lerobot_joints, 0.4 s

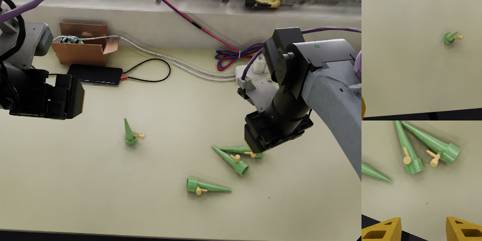R joints 12 97 85 -74 -3 -18, 311 -135 153, 6 7 -100, 50 -87 -3, 32. L joints 12 77 97 -83 7 12, 276 248 300, 45 -3 -89, -4 -100 2, 93. Camera 1 7 699, 53 4 -84, 8 -100 0
{"right_j1.pos": 12.0, "right_j2.pos": 96.7, "right_j3.pos": 85.1, "right_j4.pos": -74.1, "right_j5.pos": -2.9, "right_j6.pos": -17.5, "right_grip.pos": 34, "left_j1.pos": 11.8, "left_j2.pos": 77.5, "left_j3.pos": 96.5, "left_j4.pos": -83.3, "left_j5.pos": 6.8, "left_j6.pos": 12.2, "left_grip.pos": 100}

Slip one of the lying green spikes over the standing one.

{"right_j1.pos": 18.5, "right_j2.pos": 109.7, "right_j3.pos": 91.5, "right_j4.pos": -74.5, "right_j5.pos": 0.5, "right_j6.pos": -22.5, "right_grip.pos": 28, "left_j1.pos": 11.8, "left_j2.pos": 77.5, "left_j3.pos": 96.5, "left_j4.pos": -83.3, "left_j5.pos": 6.8, "left_j6.pos": 12.2, "left_grip.pos": 100}
